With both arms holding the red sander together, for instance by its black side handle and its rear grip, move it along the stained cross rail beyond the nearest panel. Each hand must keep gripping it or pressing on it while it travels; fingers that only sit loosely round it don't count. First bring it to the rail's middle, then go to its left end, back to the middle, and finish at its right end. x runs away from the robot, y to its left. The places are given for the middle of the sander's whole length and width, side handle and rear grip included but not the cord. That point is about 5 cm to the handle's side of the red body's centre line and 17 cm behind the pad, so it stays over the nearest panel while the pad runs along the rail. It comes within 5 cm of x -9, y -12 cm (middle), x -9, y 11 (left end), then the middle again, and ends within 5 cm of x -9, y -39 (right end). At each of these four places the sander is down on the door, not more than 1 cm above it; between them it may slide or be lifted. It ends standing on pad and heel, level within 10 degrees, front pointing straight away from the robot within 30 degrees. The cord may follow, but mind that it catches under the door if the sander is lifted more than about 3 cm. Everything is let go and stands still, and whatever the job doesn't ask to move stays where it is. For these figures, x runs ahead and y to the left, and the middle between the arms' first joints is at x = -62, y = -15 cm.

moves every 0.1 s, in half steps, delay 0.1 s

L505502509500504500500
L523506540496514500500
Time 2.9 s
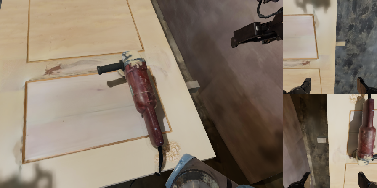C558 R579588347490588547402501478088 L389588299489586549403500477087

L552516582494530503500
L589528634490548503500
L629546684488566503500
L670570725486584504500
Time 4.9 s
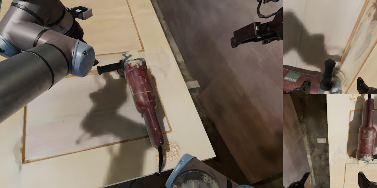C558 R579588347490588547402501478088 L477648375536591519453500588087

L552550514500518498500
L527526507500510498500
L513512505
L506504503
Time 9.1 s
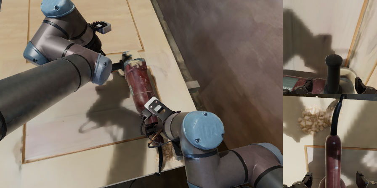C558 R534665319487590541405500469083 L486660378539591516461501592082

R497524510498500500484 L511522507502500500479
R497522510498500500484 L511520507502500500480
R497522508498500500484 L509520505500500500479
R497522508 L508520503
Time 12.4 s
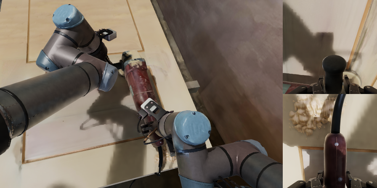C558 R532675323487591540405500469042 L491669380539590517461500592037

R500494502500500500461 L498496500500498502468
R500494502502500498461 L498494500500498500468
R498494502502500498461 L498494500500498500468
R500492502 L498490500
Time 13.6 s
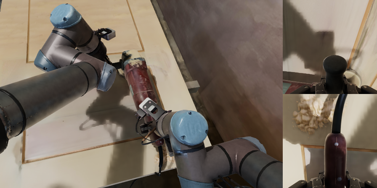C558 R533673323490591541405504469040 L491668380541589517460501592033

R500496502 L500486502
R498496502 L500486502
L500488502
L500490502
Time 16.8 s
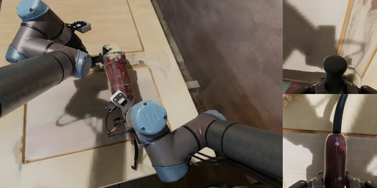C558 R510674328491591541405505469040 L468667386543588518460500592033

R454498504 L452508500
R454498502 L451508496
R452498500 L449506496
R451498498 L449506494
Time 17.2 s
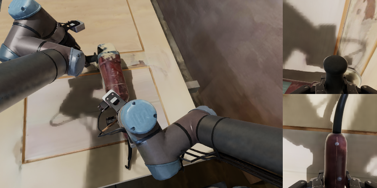C558 R504674328491591541405505469040 L463667386543588518460500592033

R451498498 L447506492
R455498497 L451504492
R455498495 L450504490
R455498493 L450504488
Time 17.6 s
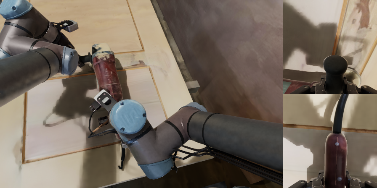C558 R498674328491591541405505469040 L457668386543588518460500592033

R455500493 L450504488
R453500492 L448504486
R453500492 L448504486
R455500491 L452504486
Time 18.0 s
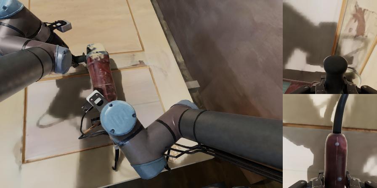C558 R493674327491591541405505469040 L452667385543588518460500592033

R457498491 L452504486
R457498491 L452504486
R455498491 L450504484
R454498489 L450504484
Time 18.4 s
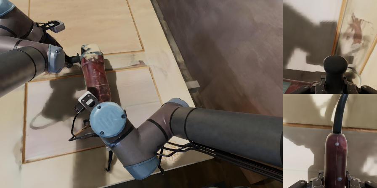C558 R487674325491591541405505469040 L446667383543588518460500592033

R452500490 L450504484
R457500491 L452504484
R457500491 L452504484
R457500491 L452504484
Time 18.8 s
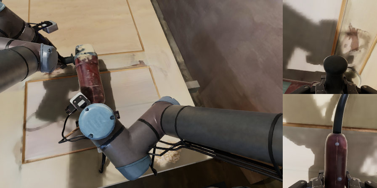C558 R481674324491591541405505469040 L440667382543588518460500592033

R454500489 L452504484
R454500489 L450504484
R454498489 L450504484
R457498491 L454504483
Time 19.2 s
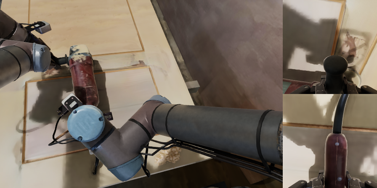C558 R475674322491591541405504469040 L434667380543589518460500592033

R457498491 L452504484
R457500491 L452504484
R454500489 L452504484
R454500489 L450504484
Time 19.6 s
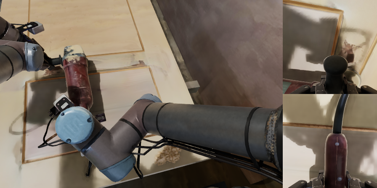C558 R471674321491591541405505469040 L429667379543588518460500592033

R454500489 L450504484
R457500491 L454504483
R457500491 L454504483
R457500491 L452504484
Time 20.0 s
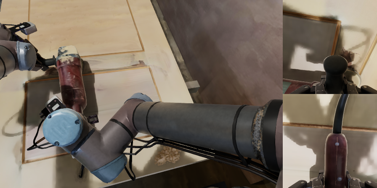C558 R465674320491591541405504469040 L424667378543589518460500592033

R456500489 L452504484
R454500489 L452504484
R454500489 L450504484
R457500491 L454504483
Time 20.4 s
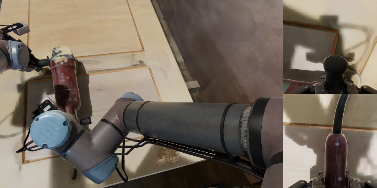C558 R460674318491591541405505469040 L418668376543589518460500592033

R457498491 L452504484
R457498491 L452504484
R454498489 L452504484
R454498489 L452502484
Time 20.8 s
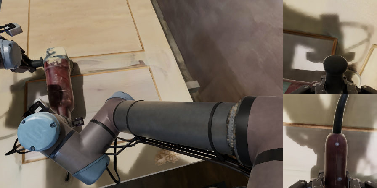C558 R453674317491591541405505469040 L412668375543589518460500592033

R454498489 L450502484
R457498491 L454502485
R457498491 L454502485
R457500491 L452502486
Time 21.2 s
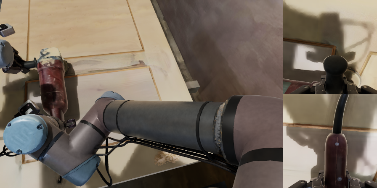C558 R448674315491591541405505469040 L406668373543589518460500592033

R455500491 L452502486
R455500491 L450502486
R453500492 L450502486
R457500491 L454502485
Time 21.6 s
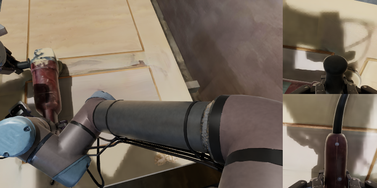C558 R443674314491591541405505469040 L401668372543589518460500592033

R461500493 L458504487
R467500494 L464504488
R473500495 L471506489
R479500496 L477506493
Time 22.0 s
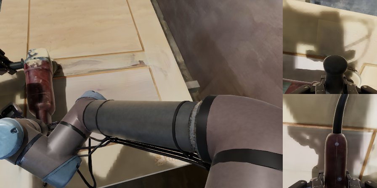C558 R438674313491591541405504469040 L396667371543589518460500592033

R490500499 L487506493
R498500502 L498506496
R509500505 L508506499
R517500506 L516506502
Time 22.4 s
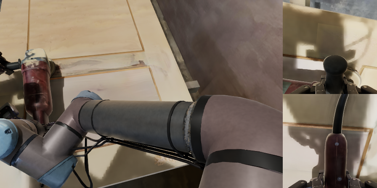C558 R436674312491591541405505469040 L394667370543589518460500592033

R529500509 L527506505
R538498512 L537506506
R544498511 L541506507
R548498512 L545506509
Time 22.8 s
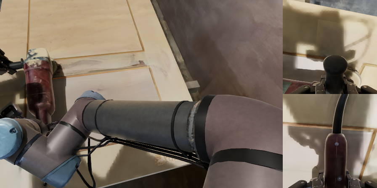C558 R439674313491591541405505469040 L397667371543589518460500592033

R550498512 L547504508
R546498513 L543504509
R546498513 L543504509
R546498513 L543502509
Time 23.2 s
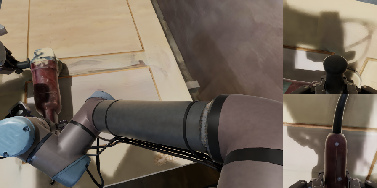C558 R445674315491591541405505469040 L403668372543589518460501592033

R548498514 L545502509
R550498514 L547502508
R550498514 L547504508
R548498512 L543504507
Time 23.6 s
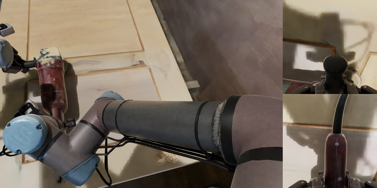C558 R450674316491591541405505469040 L408668374543589518460500592033

R546498513 L543504509
R546498513 L545504509
R548498512 L545504509
R550498514 L547504508
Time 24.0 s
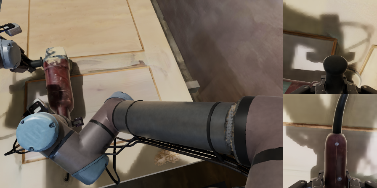C558 R456674318491591541405505469040 L414667375543589518460500592033

R550498514 L547504508
R548498512 L545504509
R548498512 L545506509
R548500512 L545506509
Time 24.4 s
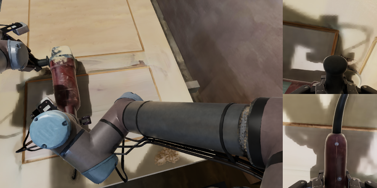C558 R461674319491591541405505469040 L419667377543589518460500592033

R548500512 L547508508
R550500512 L547506508
R550498514 L547506508
R546498513 L545506509
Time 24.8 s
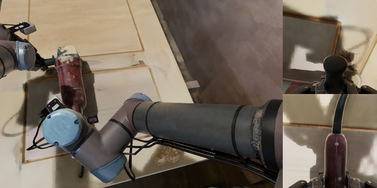C558 R466674320491591541405505469040 L425667378543589518460500592033

R546498513 L545506509
R546498513 L546506511
R548498514 L548506510
R550498514 L548506510
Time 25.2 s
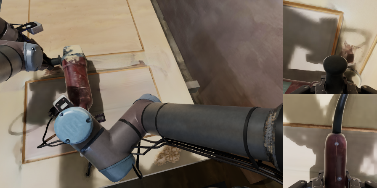C558 R472674322491591541405505469040 L430667379543589518460500592033

R550498514 L548506510
R546498513 L545506509
R546498513 L545506509
R546498513 L546506511
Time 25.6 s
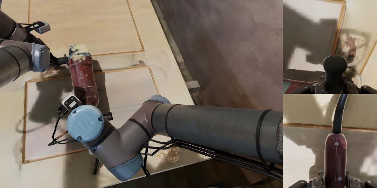C558 R477674323491591541405505469040 L436667381543589518460500592033

R548498514 L548506510
R548498514 L548506510
R550498514 L548506510
R546498513 L546506511
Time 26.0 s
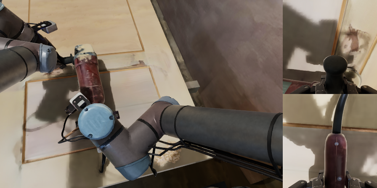C558 R484674325491591541405505469040 L442667382543589518460500592033

R546498513 L546506511
R546498513 L546506511
R548498514 L546506511
R548498514 L548506510
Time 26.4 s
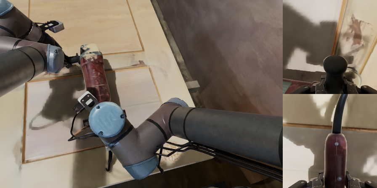C558 R488674326491591541405505469040 L447667383543589518460500592033

R550498514 L548506510
R546498513 L545506509
R546498513 L545506509
R546498513 L545506509
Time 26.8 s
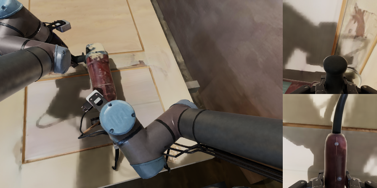C558 R495674327491591541405505469040 L453667385543589518460500592033

R548498514 L548506510
R548498514 L548504510
R550498514 L548506510
R546498513 L546506511
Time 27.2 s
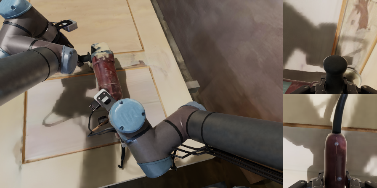C558 R500674329491591541405505469040 L458667386543589518460500592033

R546498513 L546506511
R546498513 L546506511
R548498512 L548506510
R548498514 L548506510
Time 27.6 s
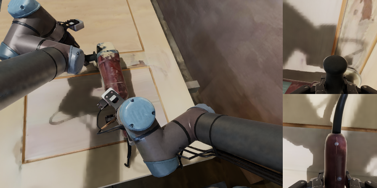C558 R505674330491591541405505469040 L463667388543589518460500592033

R550498514 L548506510
R546498513 L545506509
R546498513 L545506509
R546498513 L545506509
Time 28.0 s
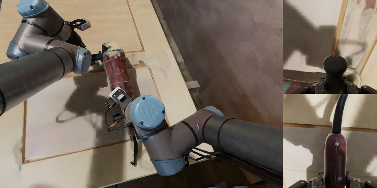C558 R511674332491591541405505469040 L469667389543589518460500592033

R548498512 L546506511
R548498514 L548506510
R548498514 L548506510
R546498513 L546506511
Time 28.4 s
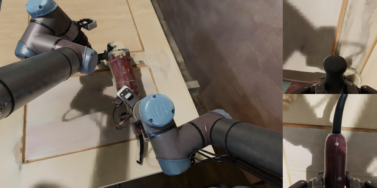C558 R516674333491591541405505469040 L474667390543588518460500592033

R546498513 L546506511
R546498513 L546506511
R548498512 L546506511
R548498512 L548506510
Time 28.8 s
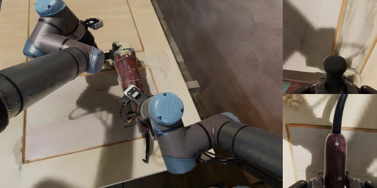C558 R522674334491591541405505469040 L480667392543588518460500592033

R548498512 L548506510
R546498513 L543506509
R546498513 L543506509
R546498513 L543508509
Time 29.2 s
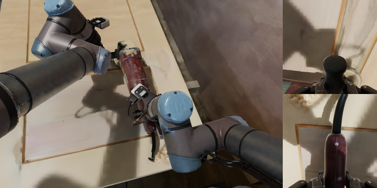C558 R527674336491591541405505469040 L486667394543588518460500592033

R546498513 L545508509
R548498512 L547508508
R548498512 L548508510
R546498513 L545508509
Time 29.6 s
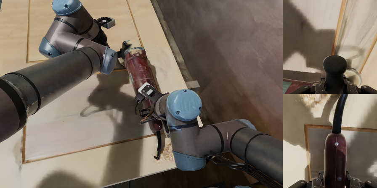C558 R534674338491591541405505469040 L492667395543588519460500592033

R546498513 L545508509
R546498513 L545508509
R548498512 L545508509
R548498512 L548508510
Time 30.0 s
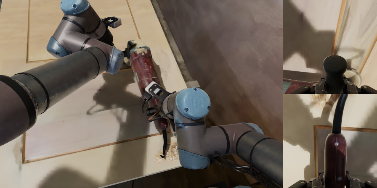C558 R538674339491591541405505469040 L497667396543588519460500592033

R548498512 L548508510
R546498513 L543508509
R544498511 L541508509
R542498511 L539508507
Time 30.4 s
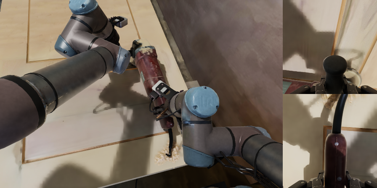C558 R544674340491591541405505469040 L502667398543588518460500592033

R539498509 L537508508
R535500510 L535508506
R533500510 L533508506
R531500508 L529508507
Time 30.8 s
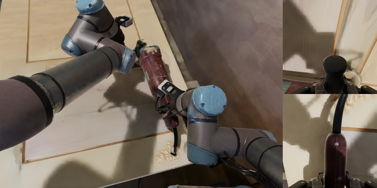C558 R549674341491591541405504469040 L507667399543588518460500592033

R527498509 L527508505
R525498507 L525506503
R523498505 L521506504
R521498506 L520508502
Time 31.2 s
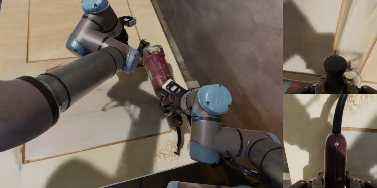C558 R552674342491591541405504469040 L511667400543588518460500592033

R517498504 L516508502
R515498504 L514508500
R513498505 L512508501
R513498505 L512508501
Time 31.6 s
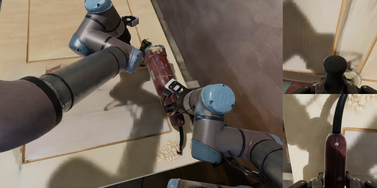C558 R554674343491591541405504469040 L512667400543588518460500592033

R513500505 L510508501
R510500503 L510508501
R510498503 L510508501
R510498503 L508508499
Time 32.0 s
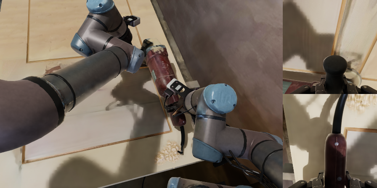C558 R556674343491591541405504469040 L514667401543588518460500592033

R508498503 L508506499
R506500503 L506510499
R504500502500500502490 L504512500497500504490
L502514498
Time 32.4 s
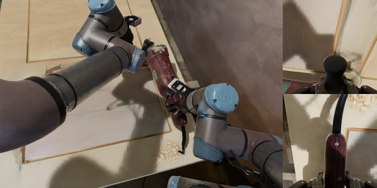C558 R556674343491591541405504469040 L515667401543588518460500592033

R502502502500500504490 L500516498497500504490
L500514498
L500514498
R500500502500500504490 L498516498498500504490
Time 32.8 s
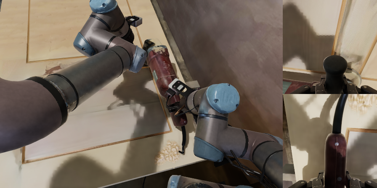C558 R557674343490591540405503469040 L515668401542589518460500592033

R500500502 L498516498
R500500502 L498516496
L498516496
L498514496
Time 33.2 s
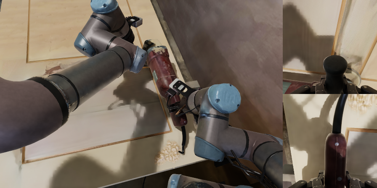C558 R557674343489591540405502469040 L515668401541589518460500592033

L498514496
L498512496
L498512496
L498512496
L498512496
L498512496
L498512496
L500512496
L500512496
L500512496
L500512496
L500510496
L500510496
R500502498500500502519 L500510496496500502526
R500502498500500502519 L500510496496500502526
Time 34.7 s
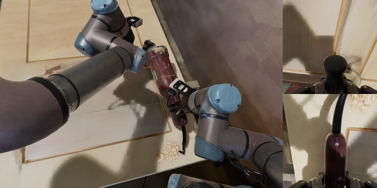C558 R557674344489591541405502469040 L515669401541589518460500592033

R500502498500500502519 L500510496496500502526
R500502498500500500519 L498510496498500502526
R500502498498500500514 L498508498498500502522
L498504500500500502506
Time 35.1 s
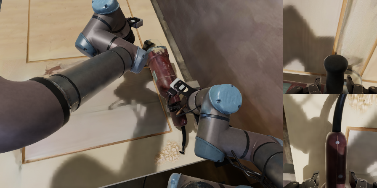C558 R557674344488590541405502469059 L515669401540590517460500592056

L498504498
hold
hold
hold
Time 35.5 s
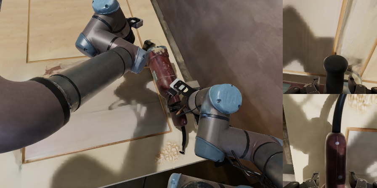C558 R557674344488591541405501469058 L515670401540590517460500592059

hold
hold
hold
R500496496500500500508 L498494500500500500508
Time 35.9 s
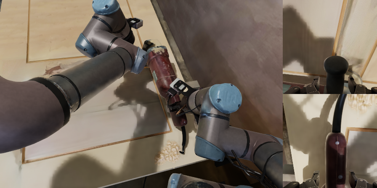C558 R557674344488591540405501469058 L515670401539590517460500592059

R501488494500500500508 L494488499500500500508
R503478490500500500520 L492478497500500498520
R504468485500500500519 L487470495500500498520
R506460483500500500512 L485464494500500498514
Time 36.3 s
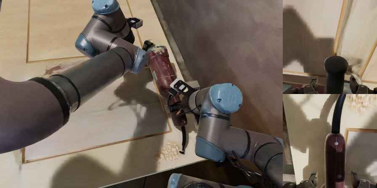C558 R557673343488591540405501469066 L515669400540590517460500592065

R504462483500500500512 L485464494500500500512
R504460483502500500510 L485462494500500500513
R506458483502500500510 L483462494500500500510
R506456481502500500510 L483460494500500500510
